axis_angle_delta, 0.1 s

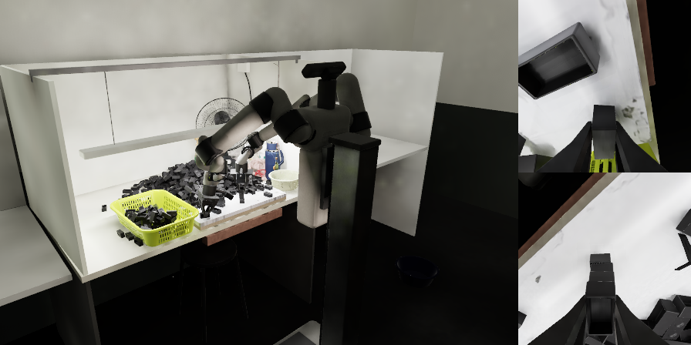R 476 -17 62, 1 0 -100, 64 77 1, 21. L 449 203 18, 5 20 -98, -96 29 1, 18. Camera -848 990 753, 72 -60 -34, -64 -77 0

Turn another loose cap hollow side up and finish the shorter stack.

right position: 0.0 0.0 0.0; gripper: 1.6
left position: -0.2 0.1 -0.1; gripper: 0.9
